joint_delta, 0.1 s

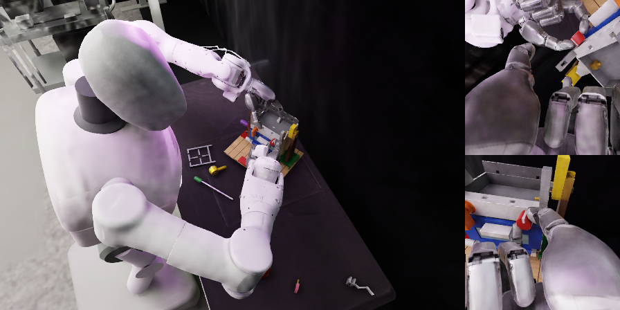R joints 83 -42 -11 93 86 -25 -6, 515 -5 166, 71 70 9, 42 -52 75, 17, tips -47 -81 193, -45 -107 194, -27 -77 96, -7 -80 91, 11 -88 81. L joints 87 -45 6 97 -55 9 -29, 501 28 248, -12 -63 -77, 97 10 -23, 67, tips -57 57 196, -57 136 197, -27 77 97, -6 80 92, 12 87 83. Camera 120 -559 1063, 22 52 -83, 92 -40 -1

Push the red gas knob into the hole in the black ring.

R500502500491498503486483t500500500m500500500r500500500l500500500 L500500500500500500500503t500501500i500500500l500500500
